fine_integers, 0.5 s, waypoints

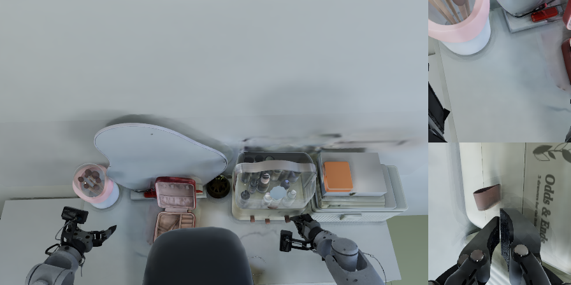R 372 -329 91, 66 36 -65, 70 -1 71, 0. L 353 347 202, 78 -21 -59, -25 -97 1, 121. Camera 76 -31 1299, 45 -1 -89, -3 -100 0
37216,-32869,9132,17118,19807,11230,0,35255,34726,20218,26723,-3268,13594,12060

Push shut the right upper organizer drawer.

36211,-33138,9563,17116,19769,11225,0,35255,34726,20218,26723,-3268,13594,12060
